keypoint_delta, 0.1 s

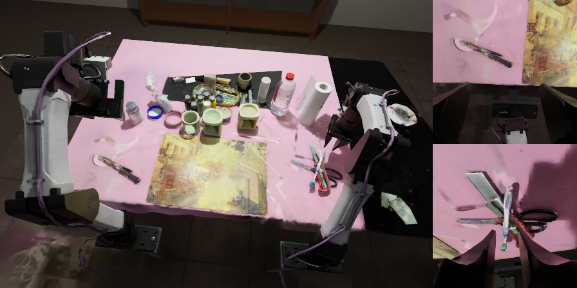R 466 754 459, -1 100 1, 89 1 -45, 29. L -301 519 407, 3 87 49, 100 0 -7, 87. Camera 845, 2 85 52, 100 -2 0

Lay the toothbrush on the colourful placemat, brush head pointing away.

R506508502498501480488499481
